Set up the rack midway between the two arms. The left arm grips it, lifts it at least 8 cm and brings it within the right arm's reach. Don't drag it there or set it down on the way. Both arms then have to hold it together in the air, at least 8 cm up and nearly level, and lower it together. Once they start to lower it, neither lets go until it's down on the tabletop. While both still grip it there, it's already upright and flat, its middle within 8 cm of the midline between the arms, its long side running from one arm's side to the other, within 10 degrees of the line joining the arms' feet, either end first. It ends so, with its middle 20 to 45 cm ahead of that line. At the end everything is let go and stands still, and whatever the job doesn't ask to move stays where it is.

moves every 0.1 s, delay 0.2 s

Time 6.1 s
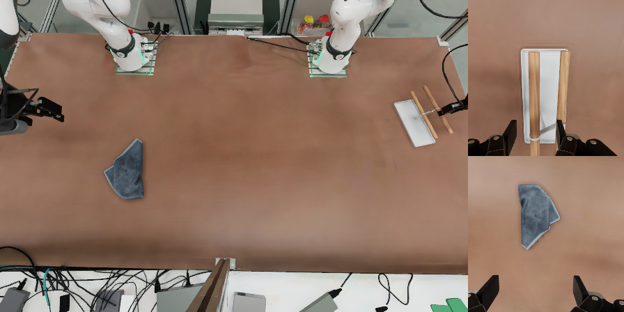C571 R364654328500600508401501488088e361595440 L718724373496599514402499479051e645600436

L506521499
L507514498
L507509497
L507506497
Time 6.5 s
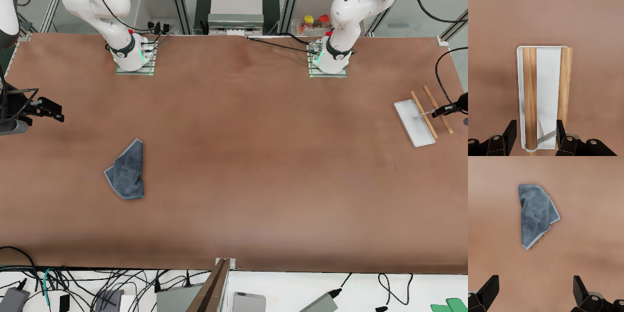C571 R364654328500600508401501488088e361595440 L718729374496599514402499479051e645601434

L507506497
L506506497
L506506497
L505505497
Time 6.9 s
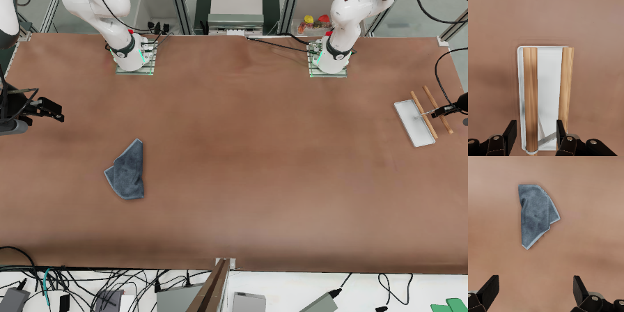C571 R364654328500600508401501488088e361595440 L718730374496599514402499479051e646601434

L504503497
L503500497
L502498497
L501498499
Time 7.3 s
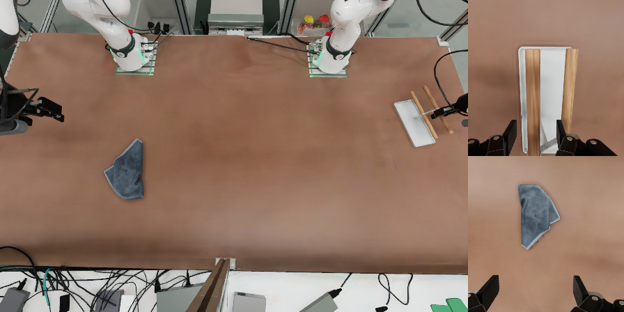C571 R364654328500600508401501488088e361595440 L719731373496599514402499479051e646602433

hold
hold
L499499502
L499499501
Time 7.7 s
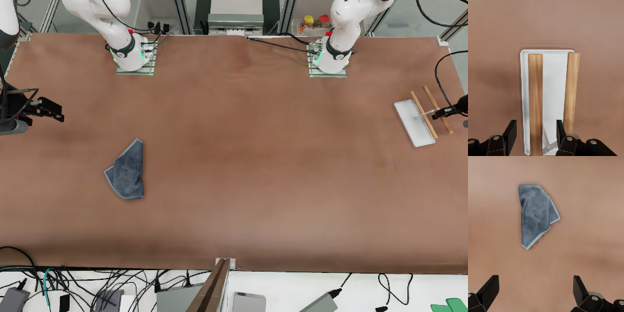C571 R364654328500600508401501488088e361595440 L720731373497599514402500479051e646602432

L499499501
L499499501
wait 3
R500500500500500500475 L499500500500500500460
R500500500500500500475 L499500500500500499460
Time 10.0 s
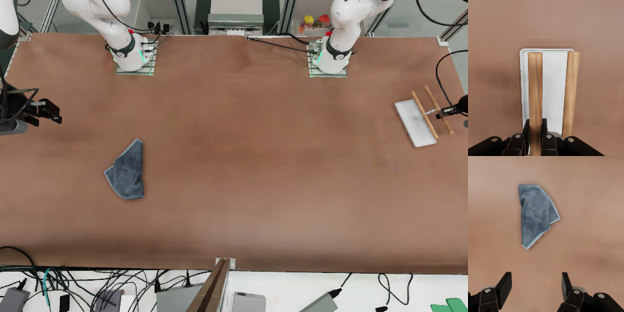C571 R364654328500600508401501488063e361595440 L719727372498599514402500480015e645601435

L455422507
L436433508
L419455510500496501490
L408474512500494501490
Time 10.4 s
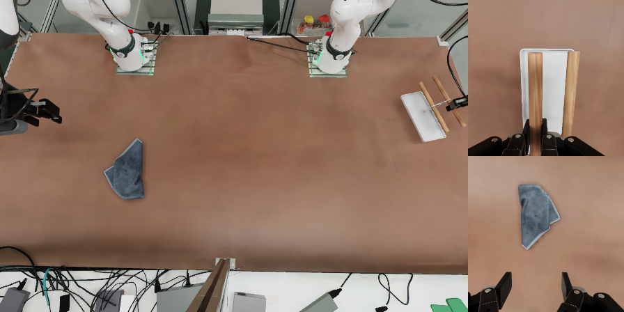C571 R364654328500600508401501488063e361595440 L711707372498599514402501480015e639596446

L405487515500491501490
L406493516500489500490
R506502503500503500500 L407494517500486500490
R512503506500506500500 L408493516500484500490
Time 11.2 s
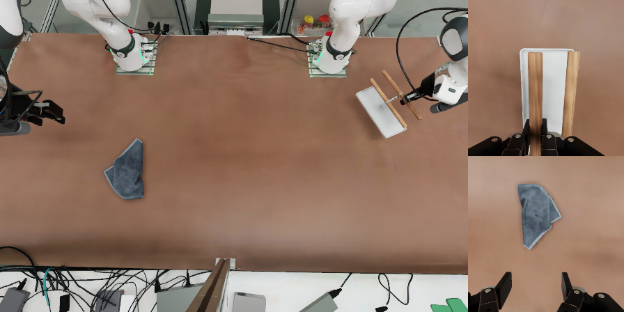C571 R368655329501600509400501497063e362595441 L656702374495599514410502457015e626591471

R562513540501536497500 L408492510498480502490
R562514543501537497500 L409492509498480502490
R561515544501538497500 L409492507498479502490
R560515544501538498500 L409492507498479502490
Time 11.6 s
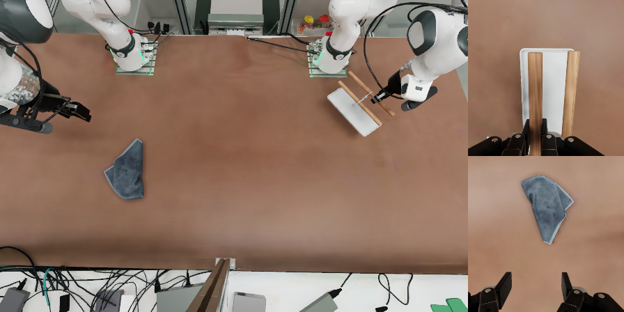C571 R386660337506599511405502530063e364593447 L628702376493599513420502440015e622592478

R560516543502539498500 L410492506498479501490
R560516542502539497500 L410492505498480502490
R559516541501539497500 L410492505498480502490
R558516541501539497500 L409492504498480502490
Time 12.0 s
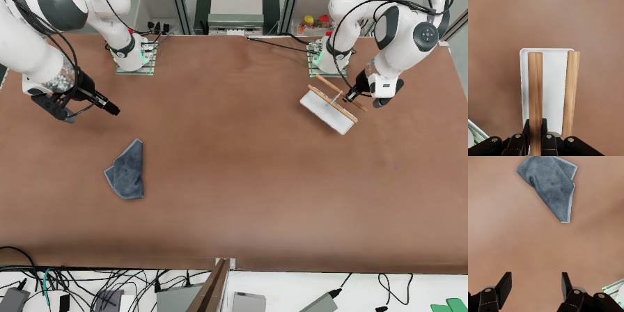C571 R405665348511599510423502564063e366591456 L600703378492599511434503425015e620593482

R557515541501539498500 L409492504498480502490
R557515541501539498500 L407492502499480503490
R557514541501539497500 L405491499500480504490
R557514540501539497500 L403492497501480504490
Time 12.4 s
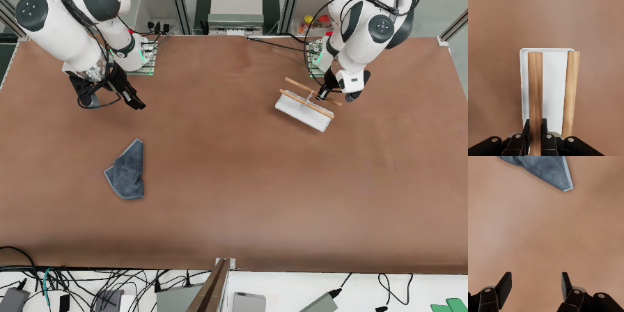C571 R424670358516599507453501588063e368590464 L575703381491599506450501414015e617593482

R556515539501535497500 L401493495502480504490
R555514539501532498500 L398494495503480505490
R555515538501525498500 L397494495503480505490
R556515537501519498500 L398494495503480505490
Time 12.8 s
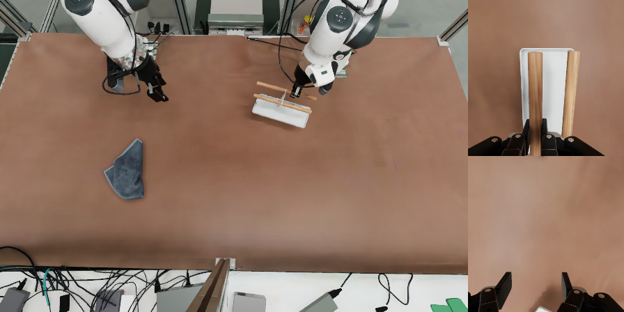C571 R443675369519598502486500599063e370590470 L548702383490600501468498405015e613592477

R552522532500512498500 L400494494503482504490
R548529528500507498500 L402493494503484504490
R539537519500504498500 L410493493503487504490
R532542513501503499500 L419494492504489504490
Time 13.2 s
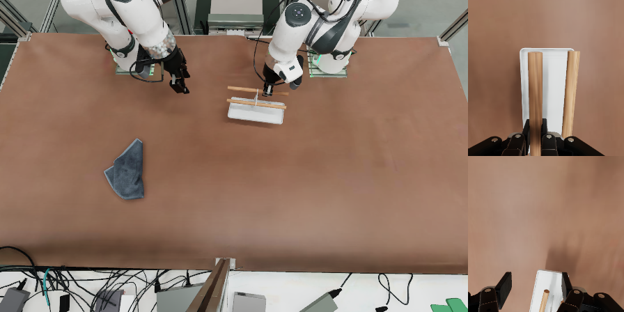C571 R459681379520598499500501600063e372590471 L521703384489599498487497401015e609593463

R522540506 L435494491504492504490
R516536502 L449495490504494503490
R511530499 L467494490503496502490
R509526498 L480493491502497502490
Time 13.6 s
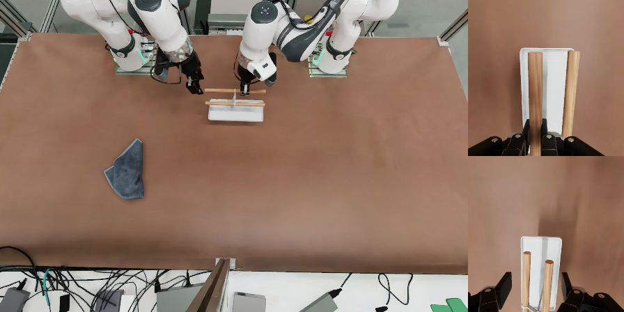C571 R468692383521598500501499600063e374591466 L502703385487599499495498400015e606595448

R507523499 L490491491
R506521499 L495490492
R504514500 L496490492
R502508500 L496490492
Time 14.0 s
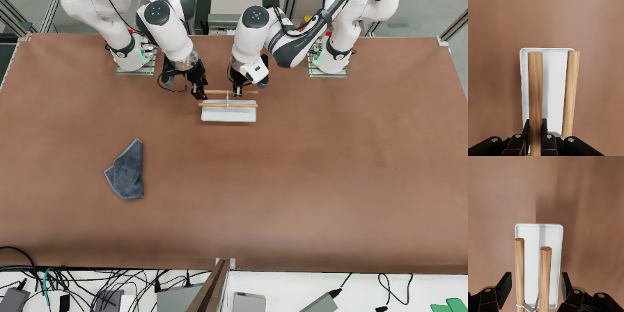C571 R470700383521598501501499600063e375591461 L498704384486599500496500400015e604597443

R501503500 L497491493
L498495496
L499498498
hold
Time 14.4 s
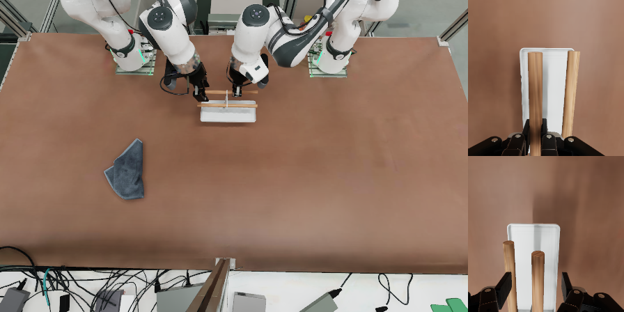C571 R470702383521598501501498600063e376592459 L497701382485599500498499400015e604597443

L499503501
L499503501
hold
hold
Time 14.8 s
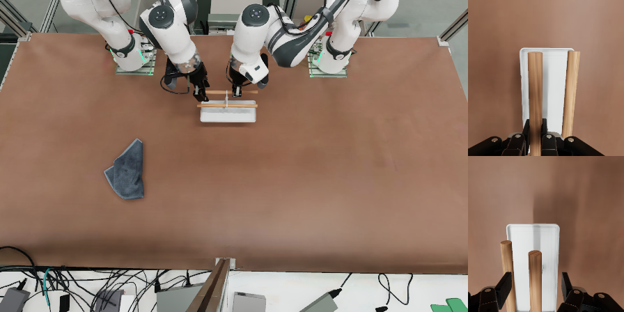C571 R471702383521598500502500600063e376592459 L497701382486599500498500400015e604597442

hold
hold
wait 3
R499499499500500500460
R499499499500500500460
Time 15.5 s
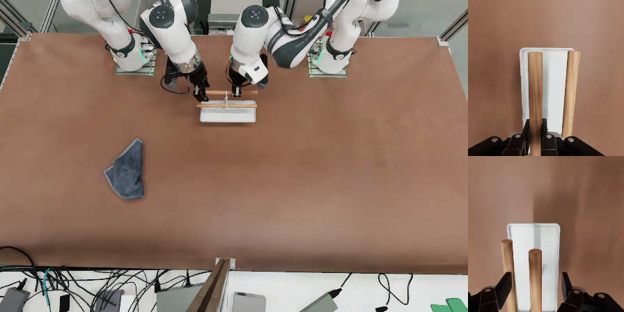C571 R471702383521598500502500600063e376592459 L497701382486599501498500400015e604597442

R499499499500500500460
R499499500500500500460
R499499500500500500471
R499499500500500500480
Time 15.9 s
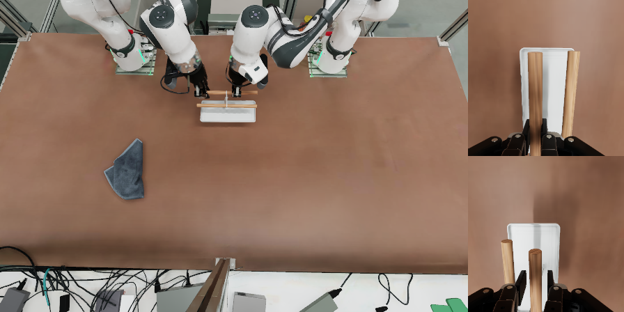C571 R471702383521598500502500600019e376592459 L497701382486599501498500400015e604597442

R499499500500500500484
R499499500500500500484
R499499500500500500484
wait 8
R500507500 L501507501
R500515500 L501514501
R500529500 L501529501
R501542500 L502542501
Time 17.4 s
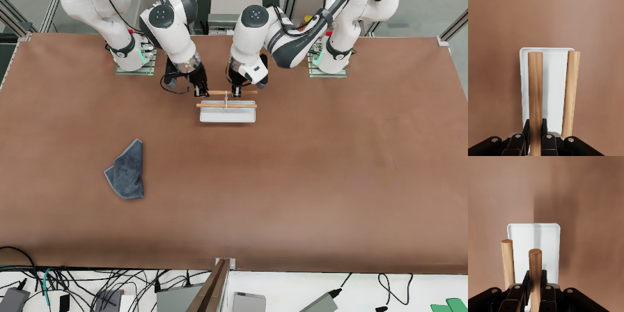C571 R470702383521598499503500600015e376592459 L497701382485599500498500400015e604598441

R502554500 L503554501
R503560501 L504560502
R504559501 L505559502502500498490
R505555501 L506555502502500498490
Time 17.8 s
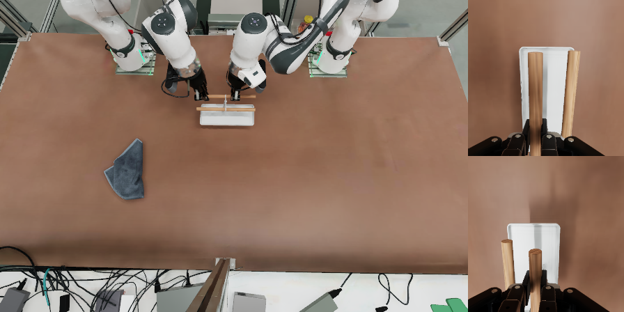C571 R469712383521598498503502600015e377593454 L496712382484599498498498400015e602600437

R505545501 L506545502502500498490
R505536501 L506536502
R505527501 L506527502e490506495
R505521501 L506522502e490504499
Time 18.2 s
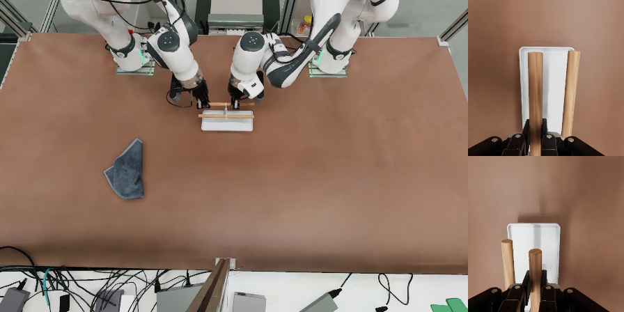C571 R469725383521598499503500600015e379595445 L496725382484599499498499400015e599603431

R505519502 L506519503
R505518503 L507518504
R505515503 L507515504
R505513503 L506513505
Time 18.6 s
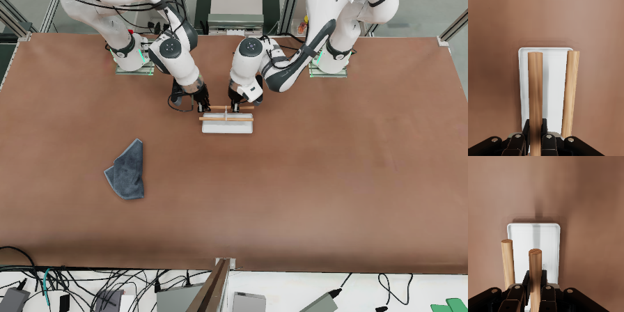C571 R469729382521598499503500600015e380597442 L496729381485599498497498400015e597605430

R505511503 L506511504
R505509503 L506509504
R504508503 L506508504
R503507502 L505507503
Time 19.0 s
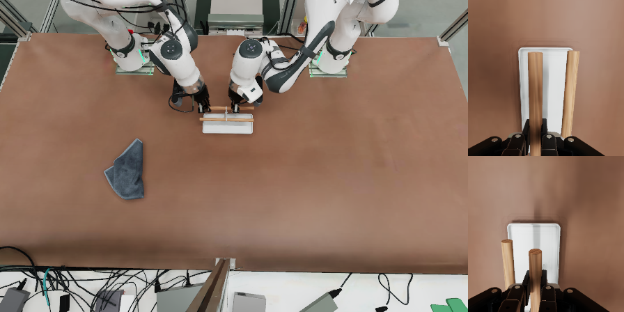C571 R470731382521598499503501600015e380597441 L496730381485599498497498400015e597605430

R502506502 L504506503
R502506502 L503506503
R501506502 L503505503
R501506502 L503504503
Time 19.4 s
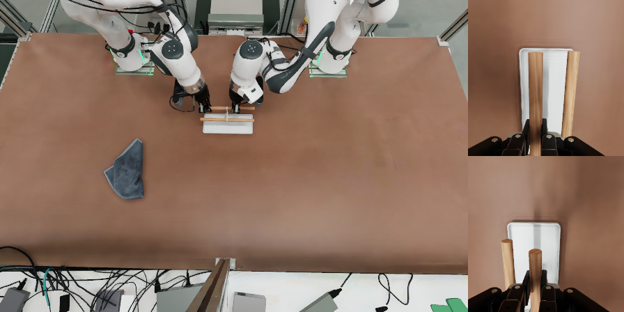C571 R470731382521598499503501600015e380598440 L497731382486599499498498400015e597605430

R501506502 L503504503
R501506502 L503504503
R501506502 L503504503
R501504502501500500536 L503503503501500499536
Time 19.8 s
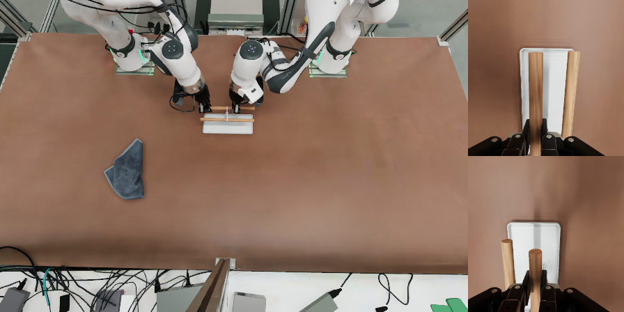C571 R470731382521598499503501600015e381598440 L497731382485599499498499400015e597605430

R501502502501500500536 L503502503501500499536
R501501502501500500536 L503501503501500499536
R501498500501500500524 L501499502501501499528
R500485499500500499512 L500486501500501500516
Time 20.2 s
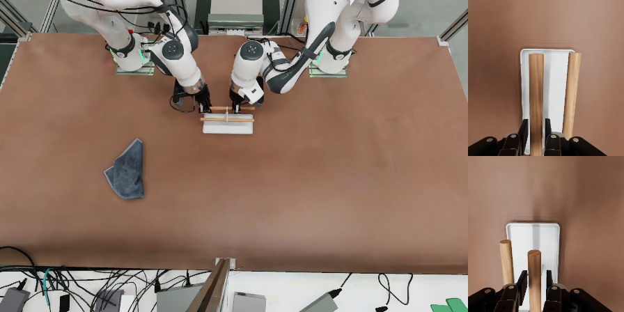C571 R470732383520598500503500600039e381598440 L498732382486599500499500400035e597605430

R498474498 L500476501
R491454498 L506456501
R484436500 L512438500e518476540
R472424502 L523427500e524472551
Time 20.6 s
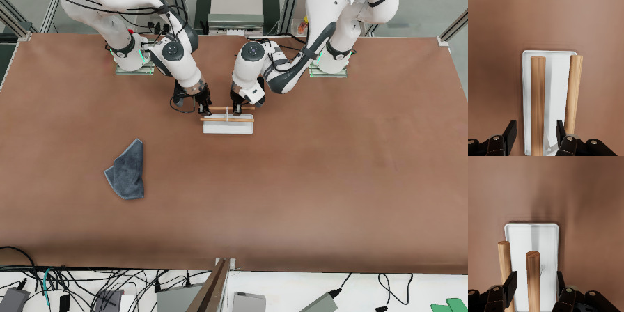C571 R470731383521598500504499600051e380597442 L498729382485599501499501400051e598603432

R464421504 L533424499
R463433506 L536437500498501498500
R465448508 L536453501498501498500
R474469509 L526474503
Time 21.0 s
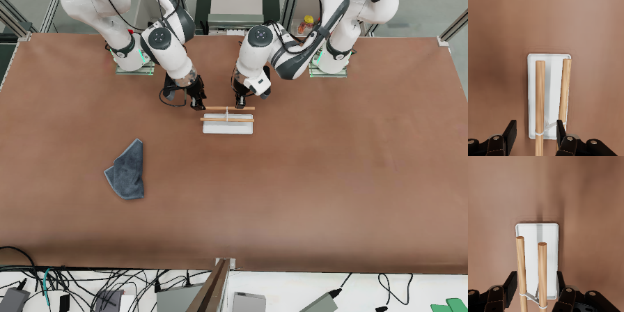C571 R463712381521598500504499600051e376592455 L503710381484599502499501400051e603598443

R483484508 L516488504
R491492507 L508496504
R495495506 L504498503
R497494505 L503497502
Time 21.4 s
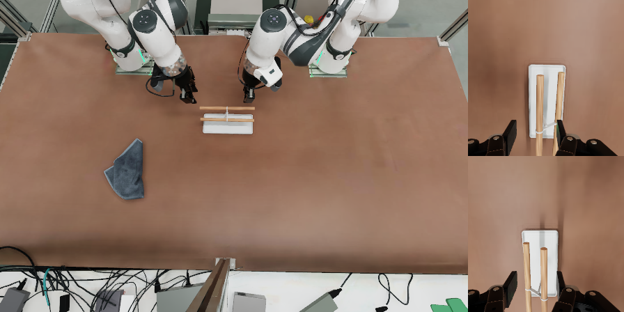C571 R457705382520598498504501600051e374591466 L509704382485599500499500400051e606594451

R498493505 L502496501
R498492504 L502496501
R498493504 L502496501
R498495503 L501496501
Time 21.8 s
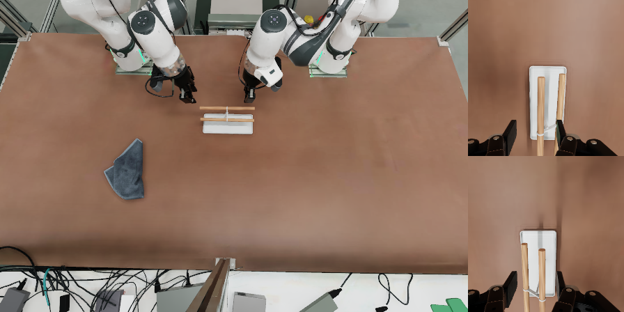C571 R457705382521598500503499600051e374591467 L509704382486599501498500400051e607594451

R499498503 L501496501
L500498500
hold
R501502499
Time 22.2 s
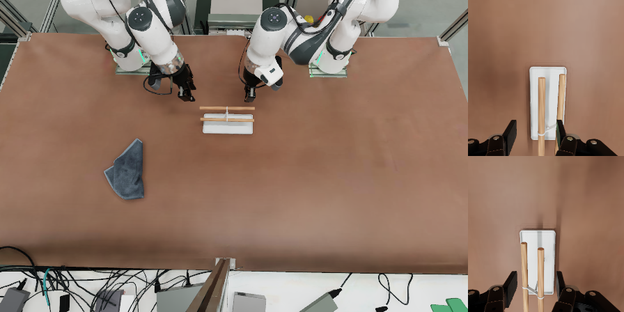C571 R456703383521598499502500600051e373590469 L510703382486599500498500400051e607594452

R502501498
R502501498
R502501499
R503501499
R503501499
R503501499
R502500499
R502500498
R502500498
R502500498
R502500498
R502500498
R502500499
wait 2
